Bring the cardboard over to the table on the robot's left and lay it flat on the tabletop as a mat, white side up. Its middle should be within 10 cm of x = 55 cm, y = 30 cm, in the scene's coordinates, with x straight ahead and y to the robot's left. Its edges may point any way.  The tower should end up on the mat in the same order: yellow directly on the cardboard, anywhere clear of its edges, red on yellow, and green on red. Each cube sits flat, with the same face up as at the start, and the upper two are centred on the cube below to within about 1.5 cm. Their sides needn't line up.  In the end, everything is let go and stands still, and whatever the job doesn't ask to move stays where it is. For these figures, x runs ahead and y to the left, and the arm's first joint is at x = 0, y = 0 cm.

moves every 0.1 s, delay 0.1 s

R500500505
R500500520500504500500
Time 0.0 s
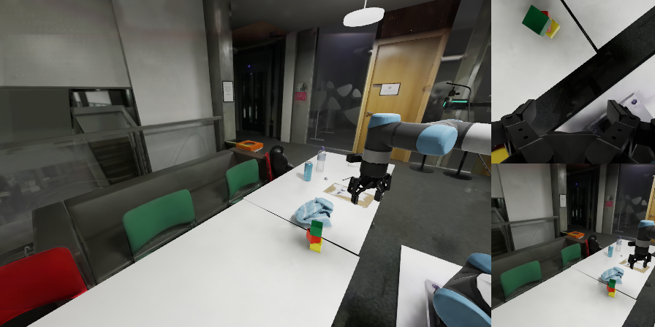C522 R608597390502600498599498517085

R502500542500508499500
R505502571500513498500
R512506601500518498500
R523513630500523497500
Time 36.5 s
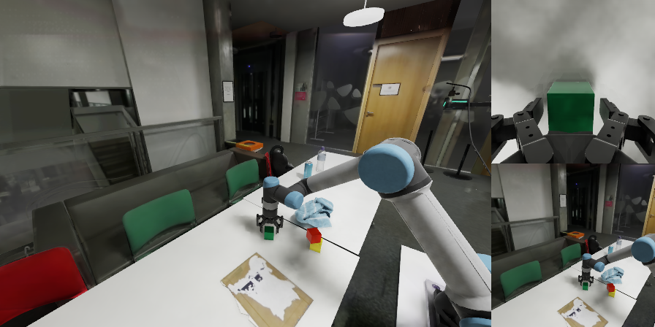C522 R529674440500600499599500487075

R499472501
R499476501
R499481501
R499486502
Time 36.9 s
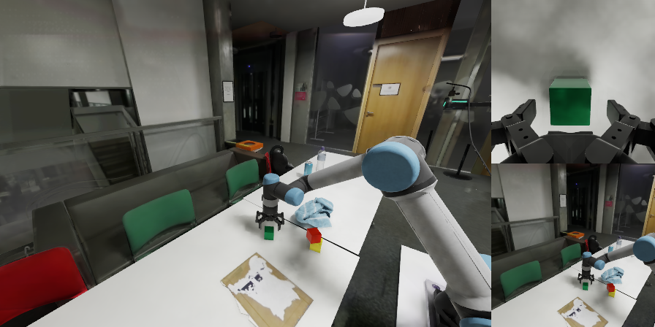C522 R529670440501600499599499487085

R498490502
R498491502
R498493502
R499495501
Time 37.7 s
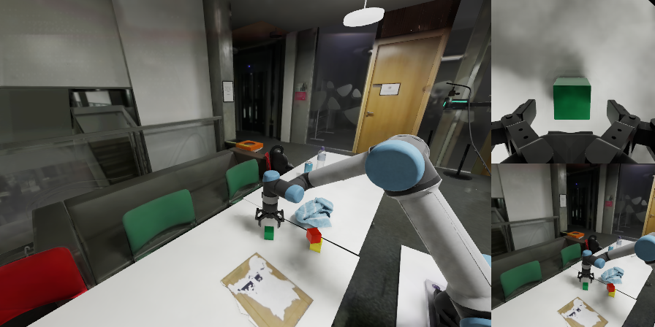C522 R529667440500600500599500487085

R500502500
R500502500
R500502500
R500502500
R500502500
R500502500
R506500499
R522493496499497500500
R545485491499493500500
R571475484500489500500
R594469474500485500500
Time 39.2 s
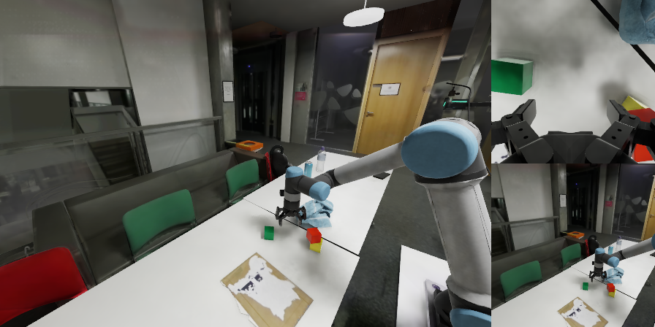C522 R557658432501600500600500503085

R572490461500488501500
R558493466500490501500
R541495475500493501500
R525497484500496500500
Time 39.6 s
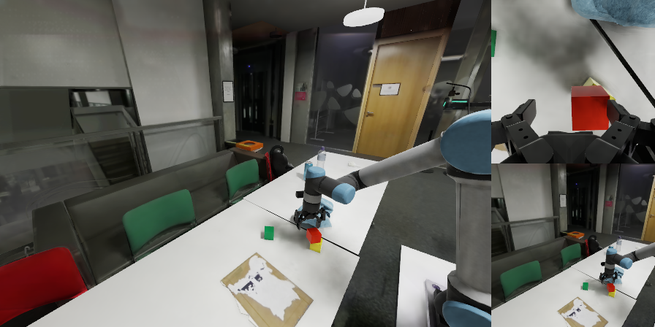C522 R575656423500600499599500513085

R514498491
R507499495
R504499497
R502499499
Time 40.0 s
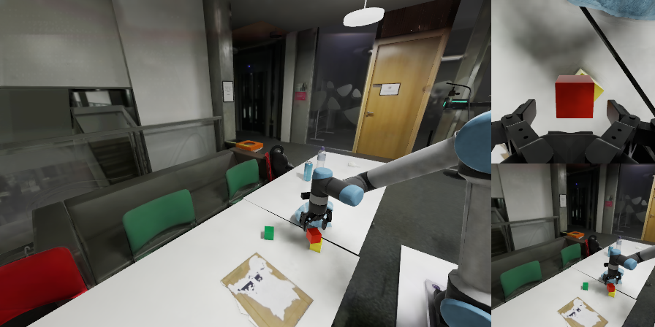C522 R579655420500600499599500516085

R502499499
hold
hold
hold
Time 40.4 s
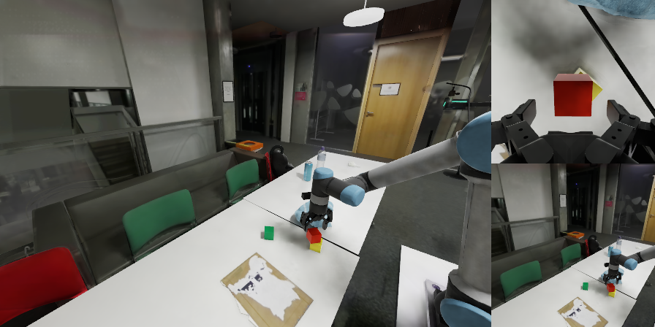C522 R580655420500600499599500516085

hold
hold
R499506501500500500490
R500511502500500500490
R500516502500500500490
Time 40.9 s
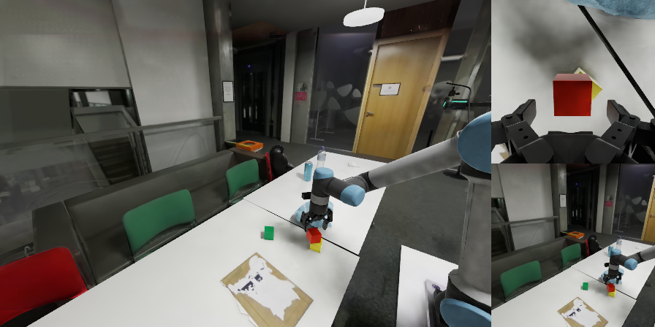C522 R580655420500600500599500516085

R500518502
R500519502
R501518502
R501517502
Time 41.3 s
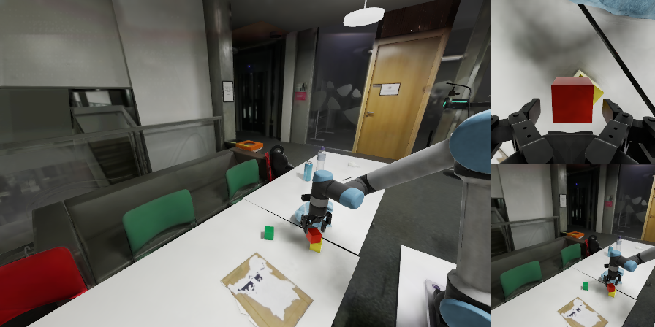C522 R580658421500600500599500516075

R501516502
R501515501
R500513501
R500509501500499500460
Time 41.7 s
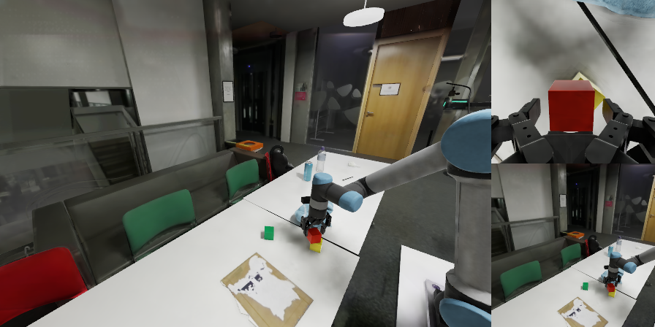C522 R580662421500600500599500516075

R500506500500499500460
R500502500500499500460
R500500500
R500498500500500500460
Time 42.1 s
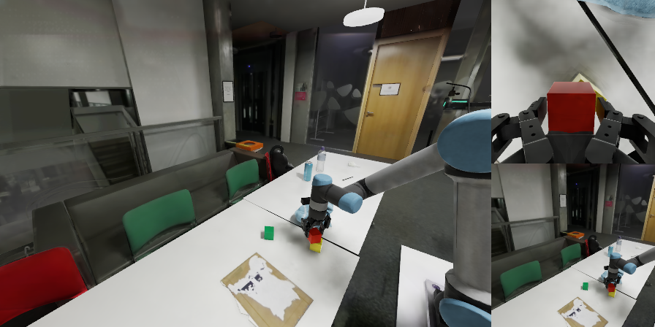C522 R580663421500600500599500516054

R500497500500500500460
R500492500500500500460
R500486500500500500460
R500484500
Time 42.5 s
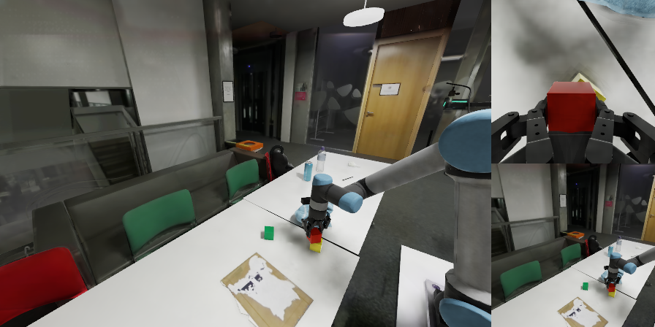C522 R580662421500600500599500516047

R500487501
R499491501
R499494501
R499497501
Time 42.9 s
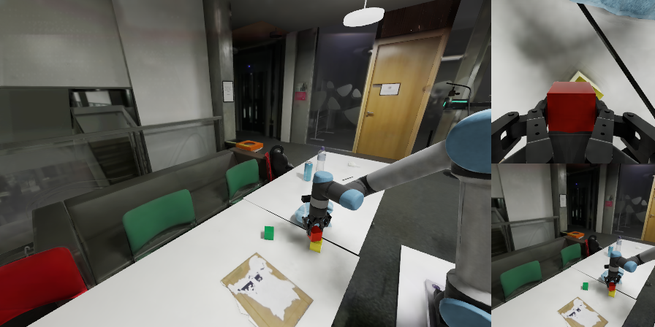C522 R580659421500600500599500516047

R499498501
R499498501
R499498501
hold
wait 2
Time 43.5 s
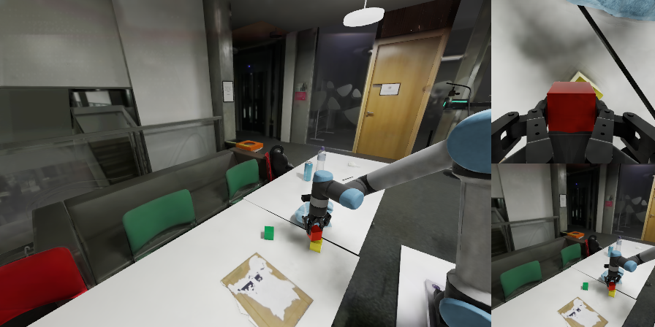C522 R580659421500600500599500516047

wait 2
R499501496500502500490
R496502486500505500490
R493503471500511500490
R490505455500516500490
R488506442500521500490
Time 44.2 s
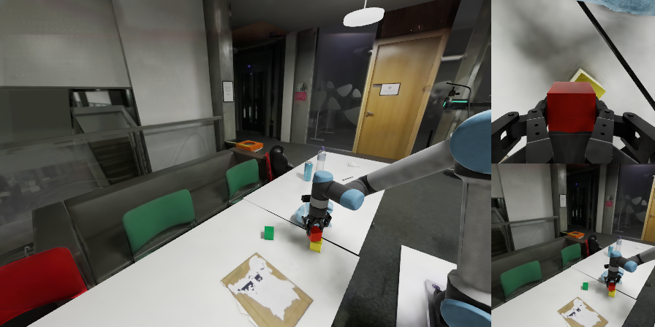C522 R579659419500600500599500512047

R488507434500525500490
R490507433500525500490
R493507438500523500490
R496506451499518500490
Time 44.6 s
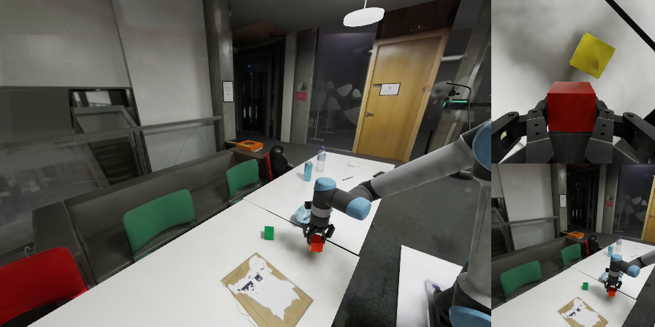C522 R576660404500600500600500494047

R498505466499512500490
R500503479500507500490
R500502489500504500490
R500502494
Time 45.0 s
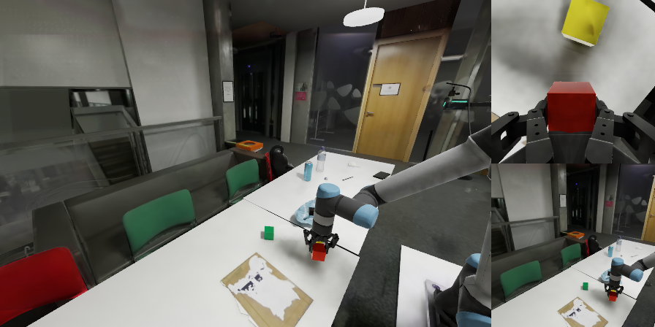C522 R575661395500600500598500482047

R500501497
R501501498
R501501498
hold
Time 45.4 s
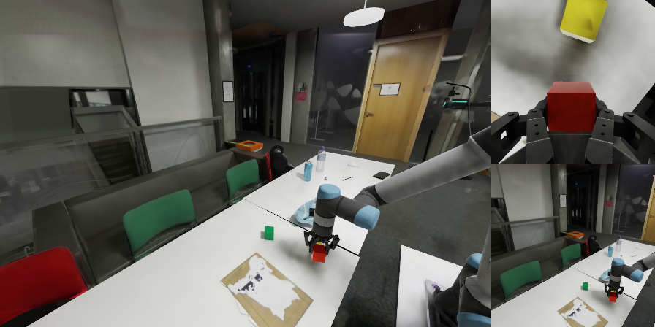C522 R575661394500600500598500480047

hold
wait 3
R500506501
R500512501
R500518501
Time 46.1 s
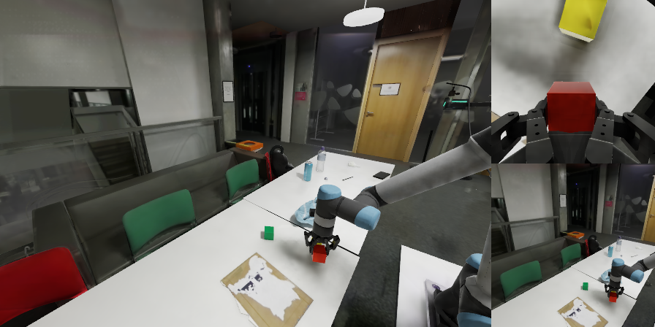C522 R576661394500600500598500480047

R500522500
R500522500
R500523500
R500523500
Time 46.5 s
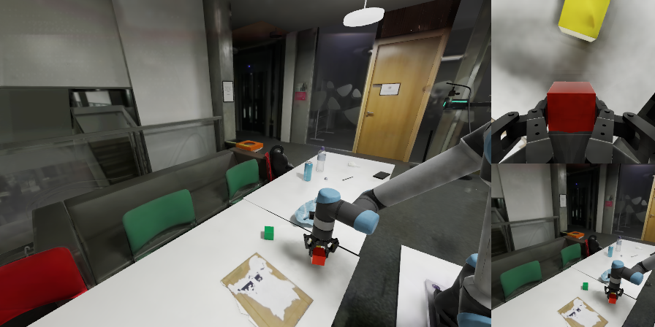C522 R575665394500600500598500480047

R500523500
R501523500
R501522500
R501519500
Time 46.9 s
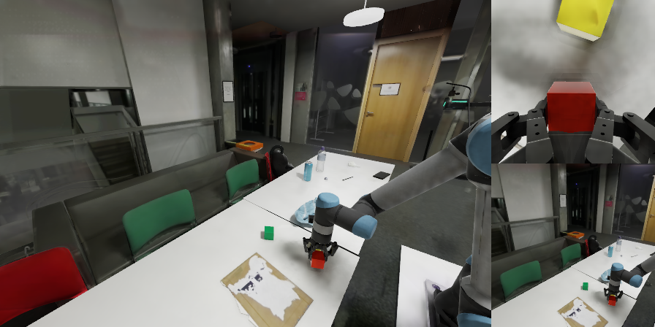C522 R575670394500600500598500480047

R501514500
R501510500
R501507500
R501505500
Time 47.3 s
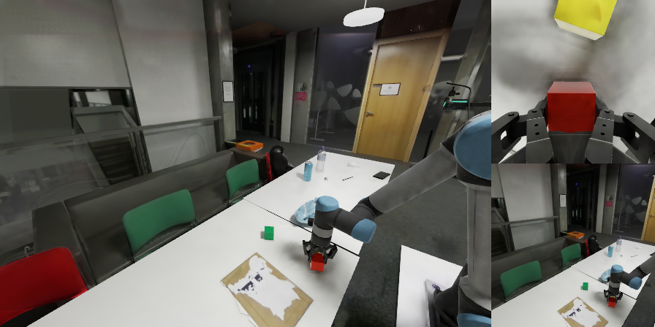C522 R575674394500600500598500480047

R501504500499500500539
R501503500499500500539
R501496500499500500539
R500489500500500500539
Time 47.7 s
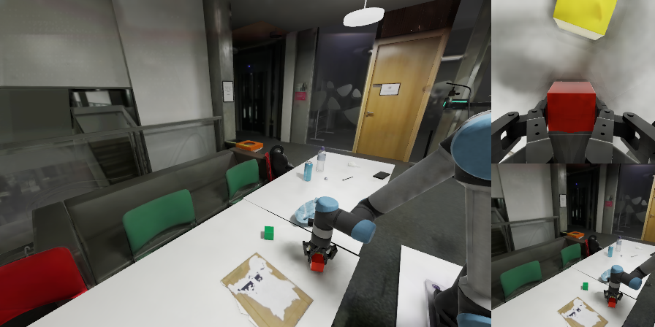C522 R576674394500600500598500480050

R500483499500500500531
R499478500500500500517
R499475500
R498477501
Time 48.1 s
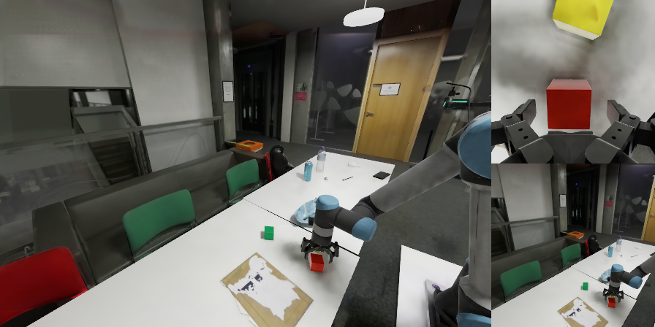C522 R576672394500600500598500480085

R498482501
R498488501
R498492501
R498494501
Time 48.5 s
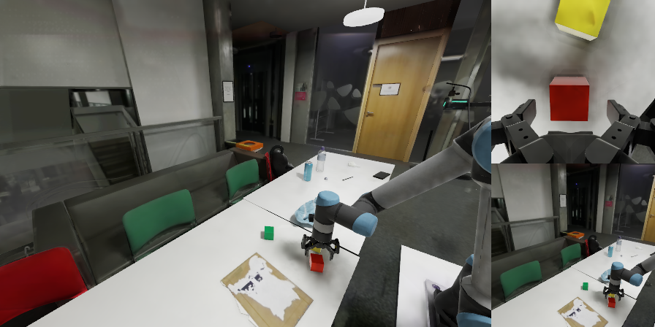C522 R576668394500600499598499480085

R498496501
R498496501
R499497501
R499497500
